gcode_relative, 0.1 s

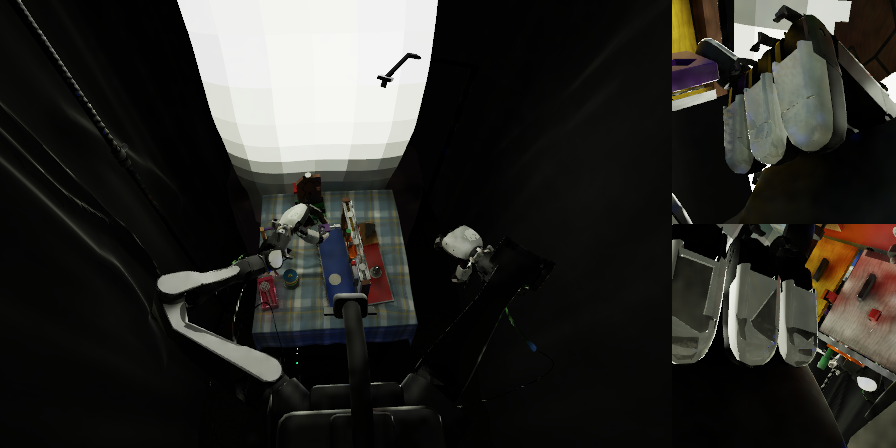R 362 -324 124, -6 46 -89, -94 -33 -11, 85, tips 37 131 72, 41 19 87, 26 79 3, 39 82 -12, 57 74 -22. L 482 45 131, 2 -95 -30, 100 2 -1, 27, tips 23 -99 80, 24 -50 85, 19 -76 14, 35 -76 4, 52 -75 -7. Camera -126 46 1162, 52 -3 -85, -4 -100 1

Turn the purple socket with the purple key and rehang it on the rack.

T1 G91 G1 X0.0 Y0.0 Z0.0 A0.0 B0.0 C0.0 S88.2
T2 G91 G1 X0.3 Y-2.8 Z-0.2 A0.0 B0.0 C0.0 S4.2
